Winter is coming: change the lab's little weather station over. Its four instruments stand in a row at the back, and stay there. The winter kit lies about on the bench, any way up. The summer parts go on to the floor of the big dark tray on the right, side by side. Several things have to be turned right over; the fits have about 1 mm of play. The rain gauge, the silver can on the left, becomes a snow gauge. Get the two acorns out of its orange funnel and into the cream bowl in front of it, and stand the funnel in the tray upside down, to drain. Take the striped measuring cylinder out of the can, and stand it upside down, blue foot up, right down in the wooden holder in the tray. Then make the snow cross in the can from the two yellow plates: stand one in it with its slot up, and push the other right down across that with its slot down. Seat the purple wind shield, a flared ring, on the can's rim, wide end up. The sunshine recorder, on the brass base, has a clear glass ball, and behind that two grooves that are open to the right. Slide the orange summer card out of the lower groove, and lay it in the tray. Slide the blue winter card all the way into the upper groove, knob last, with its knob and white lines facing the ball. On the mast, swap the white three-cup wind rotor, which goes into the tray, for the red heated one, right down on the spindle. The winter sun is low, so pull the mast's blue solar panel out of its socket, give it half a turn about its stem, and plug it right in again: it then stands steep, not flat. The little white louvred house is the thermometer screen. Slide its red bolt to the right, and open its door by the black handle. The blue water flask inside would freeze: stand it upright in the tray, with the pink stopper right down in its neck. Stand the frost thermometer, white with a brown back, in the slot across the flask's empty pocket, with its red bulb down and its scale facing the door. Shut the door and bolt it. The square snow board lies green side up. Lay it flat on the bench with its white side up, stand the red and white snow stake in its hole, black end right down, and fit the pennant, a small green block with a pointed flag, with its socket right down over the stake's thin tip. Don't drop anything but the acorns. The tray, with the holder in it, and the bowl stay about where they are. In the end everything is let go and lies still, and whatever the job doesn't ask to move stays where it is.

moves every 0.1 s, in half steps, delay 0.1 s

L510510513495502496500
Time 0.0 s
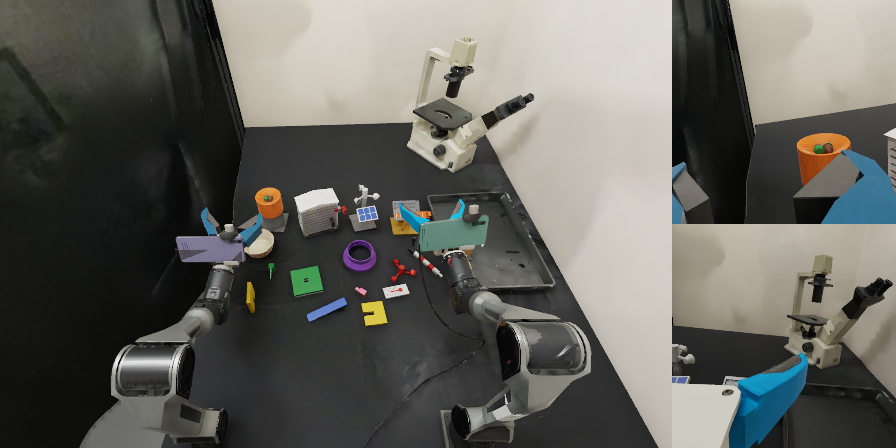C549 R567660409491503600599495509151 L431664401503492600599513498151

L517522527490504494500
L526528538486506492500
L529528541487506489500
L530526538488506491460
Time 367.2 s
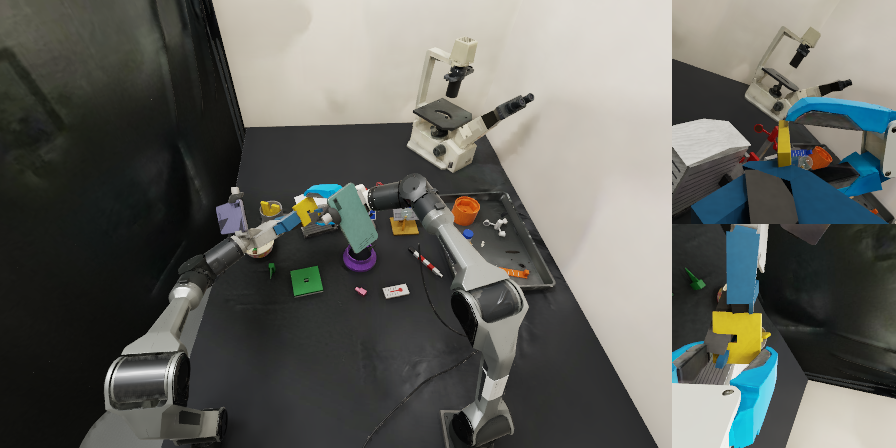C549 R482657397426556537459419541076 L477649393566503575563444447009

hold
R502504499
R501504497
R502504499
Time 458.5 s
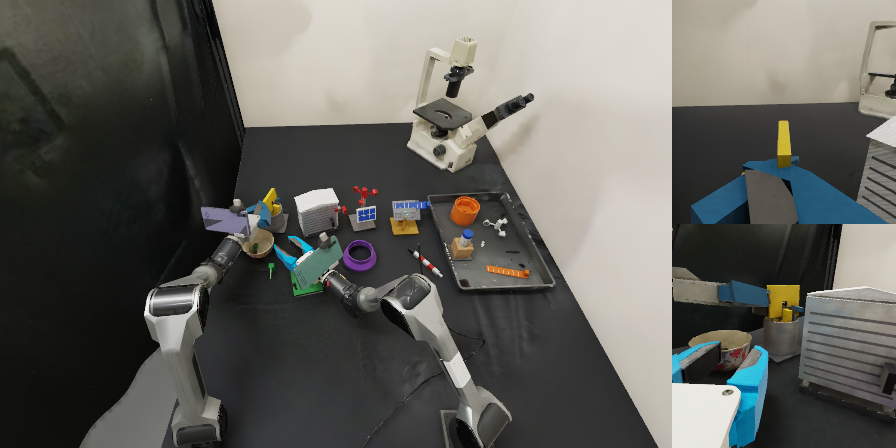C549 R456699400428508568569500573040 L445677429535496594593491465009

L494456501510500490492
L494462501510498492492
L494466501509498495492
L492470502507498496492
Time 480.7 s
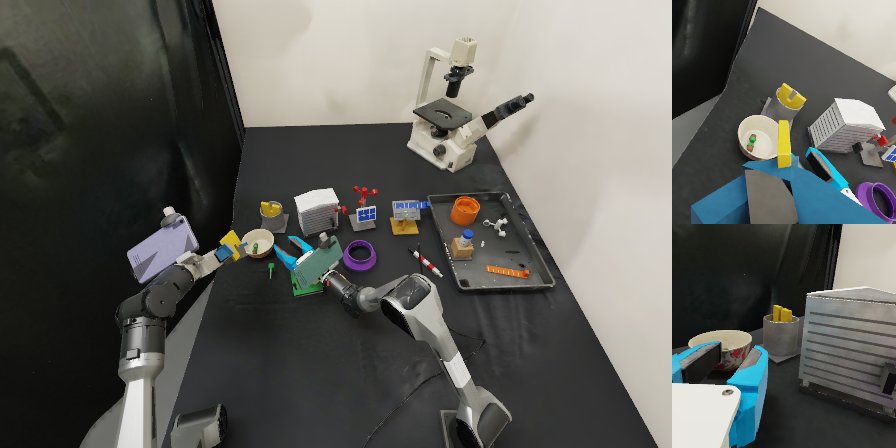C549 R456699400427508568569500573040 L433653367509546588588455515009

L519484473500508496492
L518482474501508497492
L517482477501508497492
L518482479503508496492
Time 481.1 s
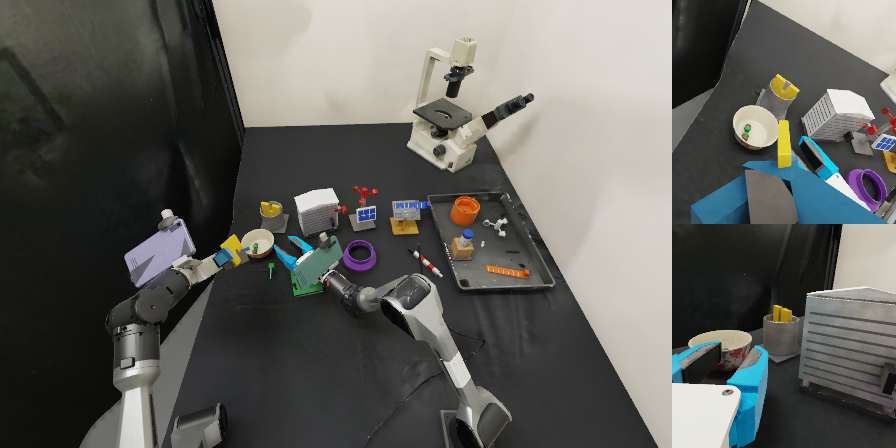C549 R456699400427508568569500573040 L435651363512548587588454513009

L517484481503506496492
L518484483503506496492
L516482484502506499492
L514484488502506499492
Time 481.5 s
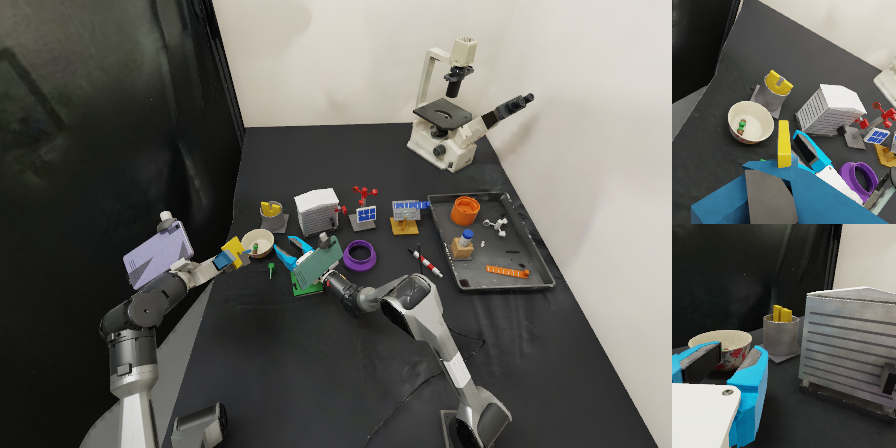C549 R456699400427508568569500573040 L436650360515548587588453510009

L511486491
L509490495
L507490496
L507490496
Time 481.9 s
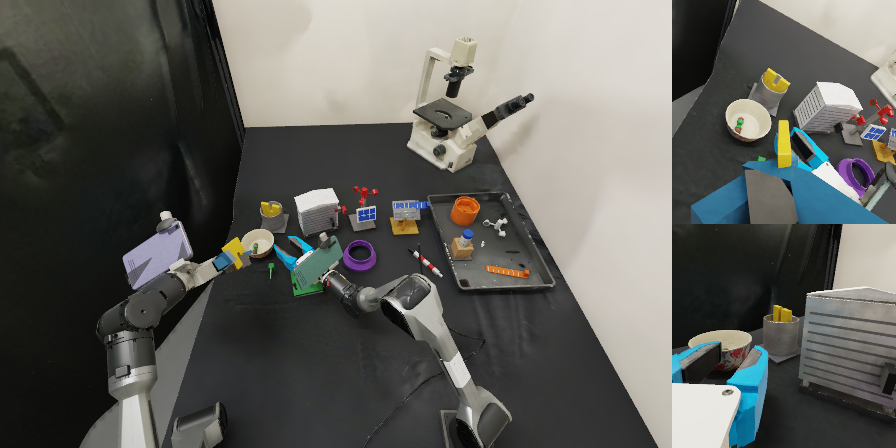C549 R456699400427508568569500573040 L437649359516548586588453509009

L507490496
L507490496
L507490496
L507490496
L508490498
L506492499
L503494498
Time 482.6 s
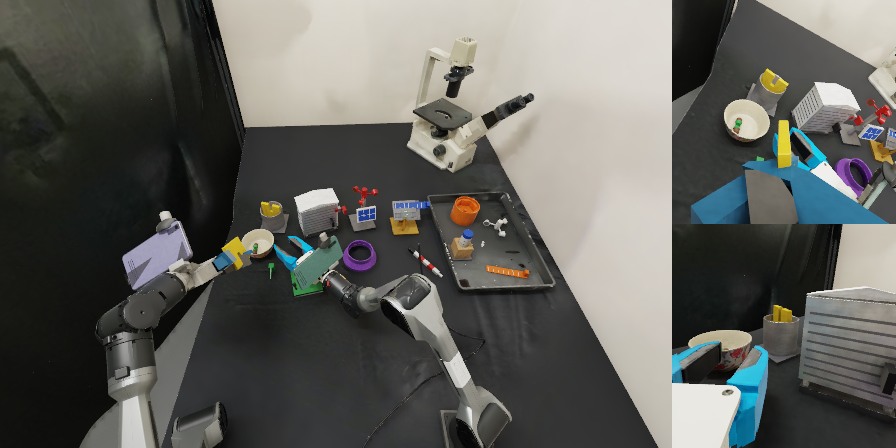C549 R456699400427508568569500573040 L437649359517547586588453509009

L503496498
L502498499
hold
hold
hold
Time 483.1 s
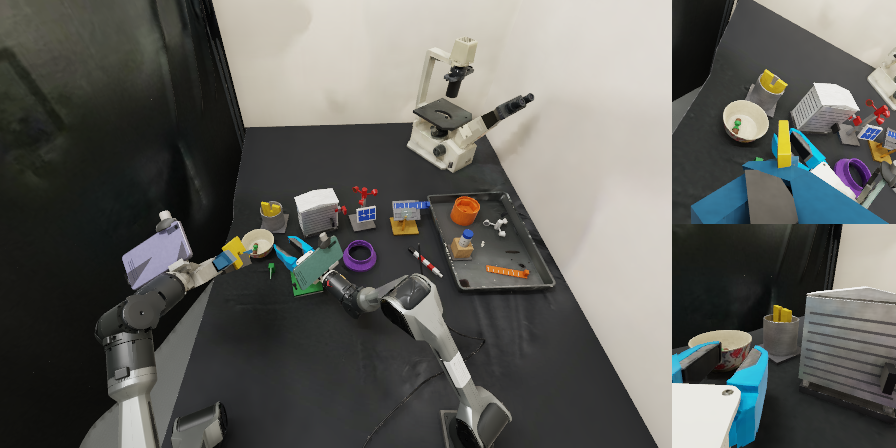C549 R456699400427508568569500573040 L437648359517547587588453508009

L493506516502496499492
L481516531501490502492
L469522556505484504492
L461530574507480508492
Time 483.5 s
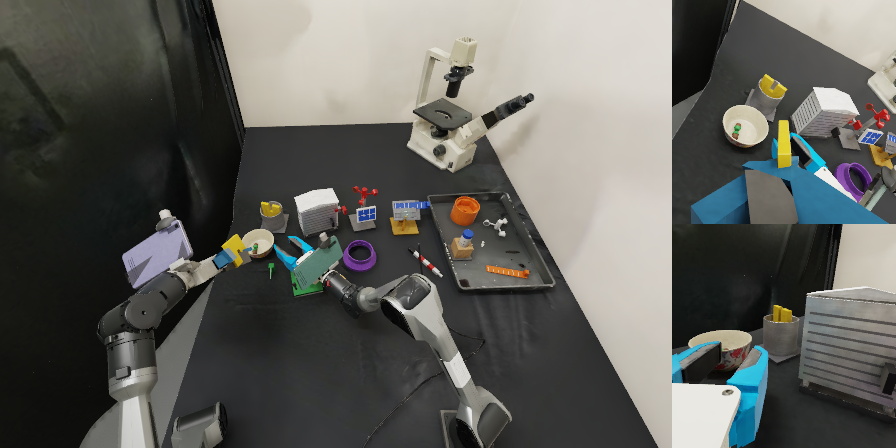C549 R456699400427508568569500573040 L437647361515545588588454508009

L463530566504482507492
L469526572508486510492
L476522580511488512492
L481516577514490513492
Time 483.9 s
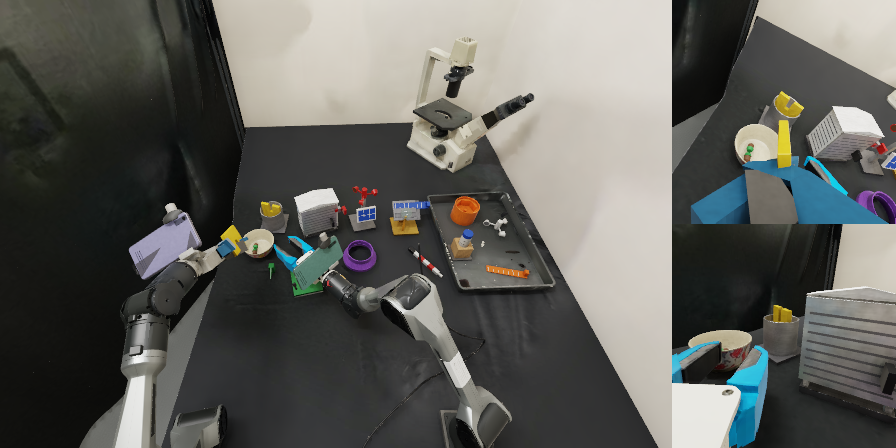C549 R456699400427508568569500573040 L432651370507543590589456514009

L488510582518494515492
L496506587520496516492
L500504578519498517492
L505502579521500518492
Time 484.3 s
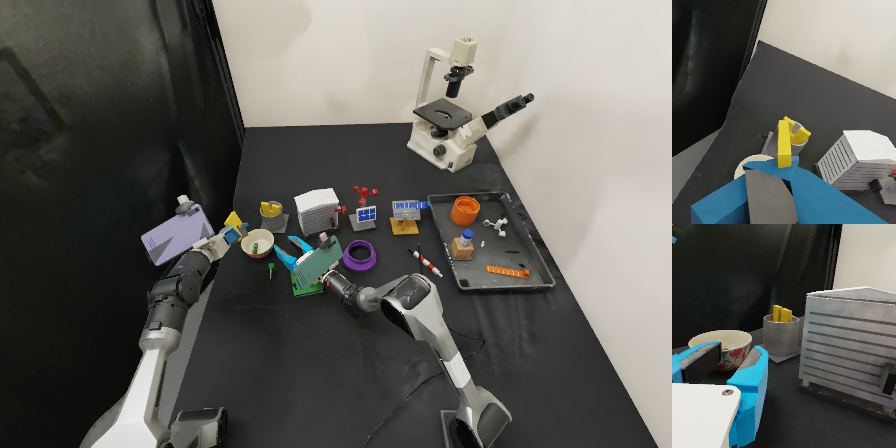C549 R456699400427508568569500573040 L431653384500534594592463514009

L510500584524504519492
L513500577523506517492
L516500578523508517492
L518500582526510518492
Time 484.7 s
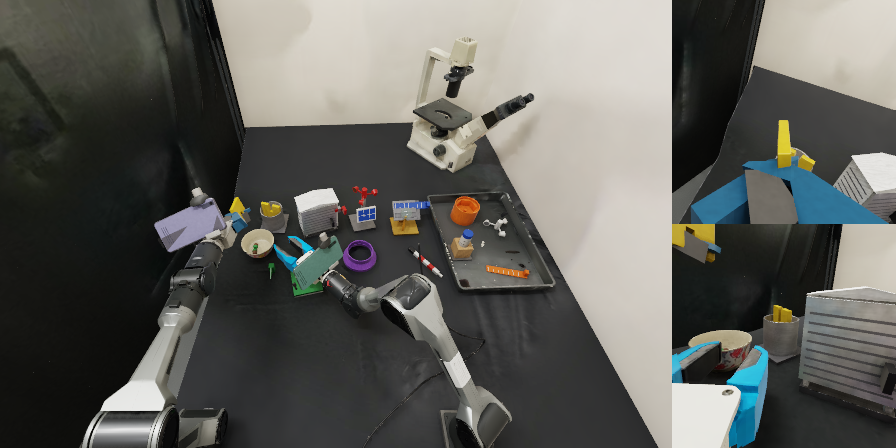C549 R456699400427508568569500573040 L431653397498523597595470509009

L522500572523510517492
L527500574525514516492
L530500579527518515492
L530494570527518515492
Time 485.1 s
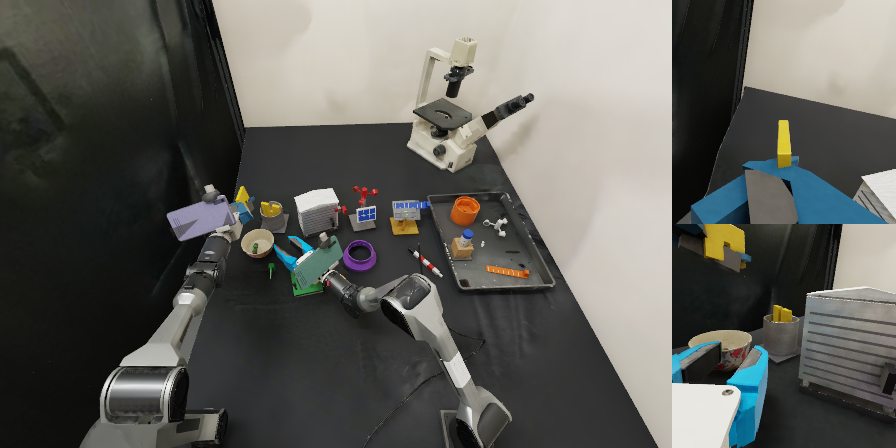C549 R456699400427508568569500573040 L432655408500514599597476503009

L535500567526524511492
L540506567527528508492
L538506557523526505492
L544520546520530503492
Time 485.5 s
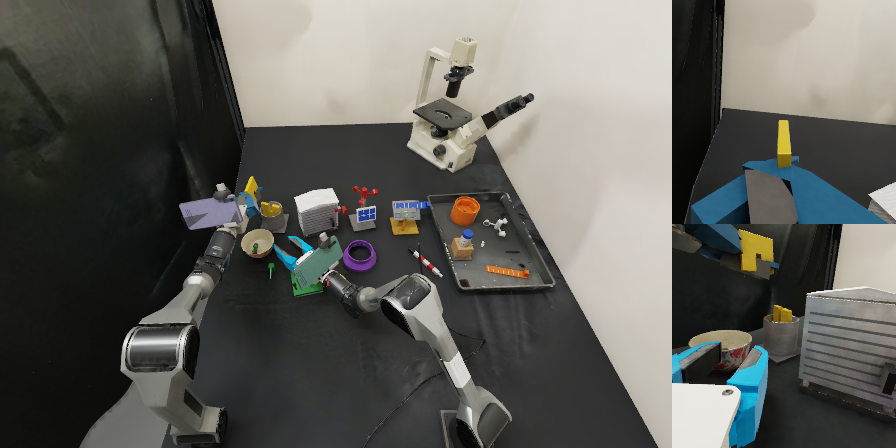C549 R456699400427508568569500573040 L437658421512500599598484488009

L544526538519530501492
L538524527515526498492
L534528516511522499492
L528524510506518499492
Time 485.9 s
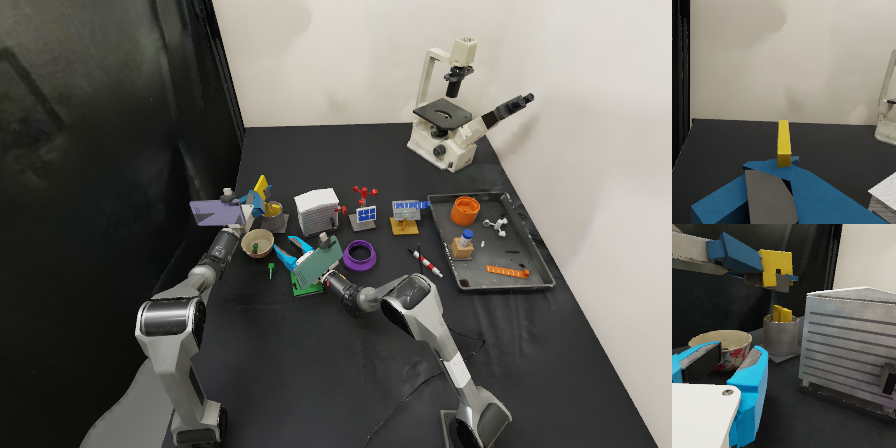C549 R456699400427508568569500573040 L441664428525493597596486475009

L523522505506516499492
L521518504505514497492
L516516500503512498492
L515512498503508498492
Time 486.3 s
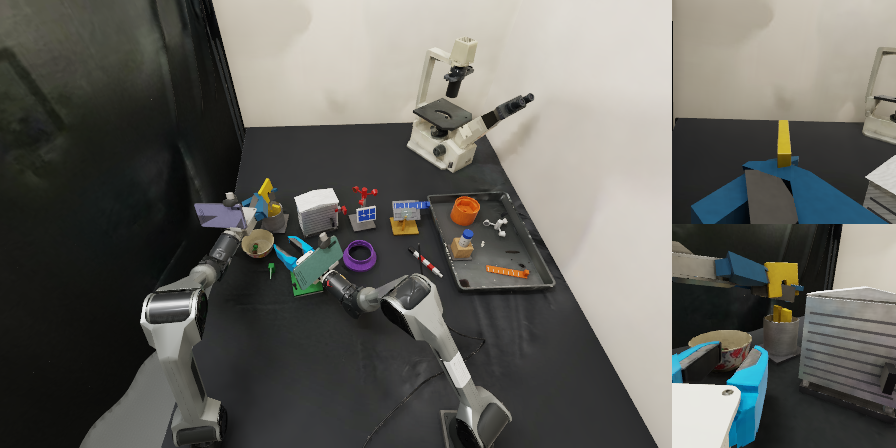C549 R456699400427508568569500573040 L443669429530491595594485469009

L512512498502506499492
L511510496503506501492
L510512494
L508514493
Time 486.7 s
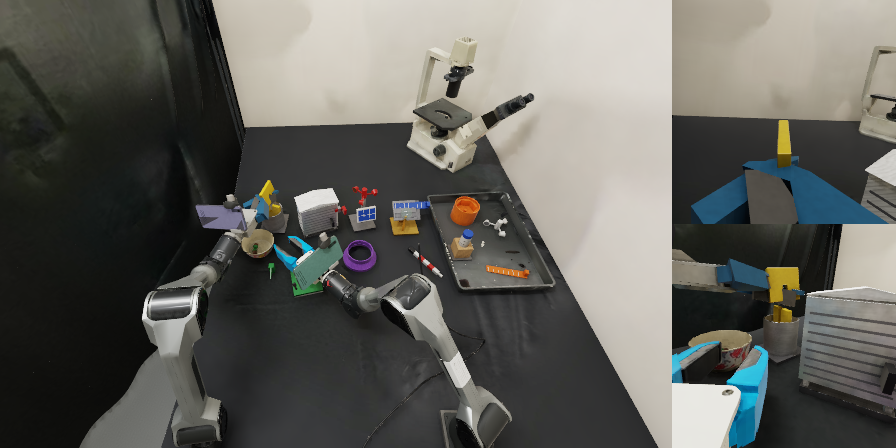C549 R456699400427508568569500573040 L444670430532491594593485467009

L508512493
L510512492
L510510494
L510510494
